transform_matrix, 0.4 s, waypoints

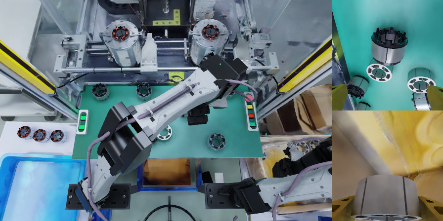R 55 -448 138, -32 15 -93, -28 -96 -5, 59. L 286 -78 328, 15 20 -97, -98 -10 -17, 86. Camera 45 -3 944, 34 1 -94, -1 -100 -1
right matrix: 0.904 -0.278 -0.324 0.055 -0.243 -0.959 0.145 -0.448 -0.351 -0.053 -0.935 0.138; gripper: 0.059
left matrix: 0.133 -0.980 0.149 0.286 -0.975 -0.102 0.198 -0.078 -0.179 -0.172 -0.969 0.328; gripper: 0.086

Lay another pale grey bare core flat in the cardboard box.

right matrix: 0.850 -0.220 -0.479 0.006 -0.188 -0.975 0.114 -0.478 -0.493 -0.007 -0.870 0.093; gripper: 0.019
left matrix: 0.039 -0.984 0.174 0.291 -0.966 0.007 0.257 -0.097 -0.254 -0.178 -0.951 0.318
